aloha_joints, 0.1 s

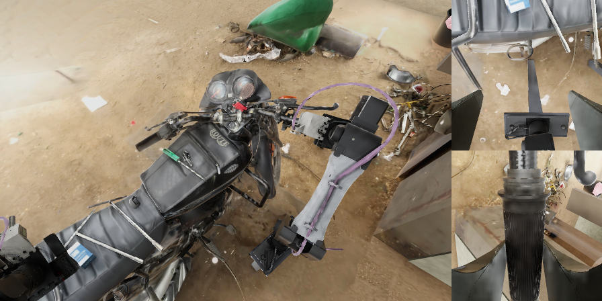R joints -71 72 105 -83 -15 -99, 100 -514 365, 45 -51 -73, 38 -64 67, 35. L joints 11 86 111 -87 6 9, 278 300 303, 47 -1 -88, 0 -100 1, 87. Camera -5 4 960, 40 -32 -86, -62 -78 0
[0.184, 1.497, 1.937, -1.522, 0.097, 0.155, 1.00, -1.239, 1.256, 1.838, -1.450, -0.263, -1.721, 0.40]

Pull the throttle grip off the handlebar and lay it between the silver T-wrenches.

[0.184, 1.497, 1.937, -1.522, 0.097, 0.155, 1.00, -1.355, 1.290, 1.912, -1.511, -0.328, -1.836, 0.33]
